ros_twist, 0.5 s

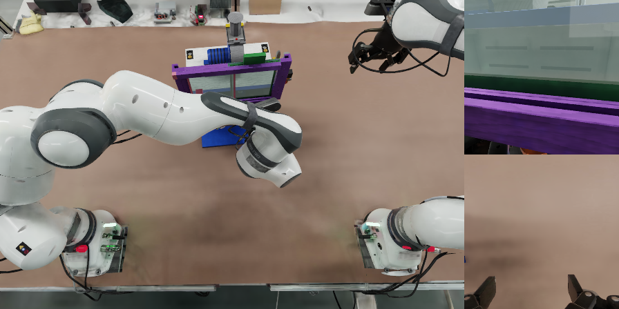R 444 -388 331, 0 0 -100, 2 -100 0, 84. L 424 -4 237, 91 34 -24, 35 -94 -1, 40. Camera -51 23 935, 35 0 -94, 0 -100 -1

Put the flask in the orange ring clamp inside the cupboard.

right_twist: {linear: {x: 0.000, y: 0.000, z: 0.000}, angular: {x: 0.00, y: 0.00, z: 0.00}}
right_gripper: {position: 0.084}
left_twist: {linear: {x: -0.001, y: 0.001, z: -0.009}, angular: {x: 0.00, y: 0.00, z: 0.00}}
left_gripper: {position: 0.000}
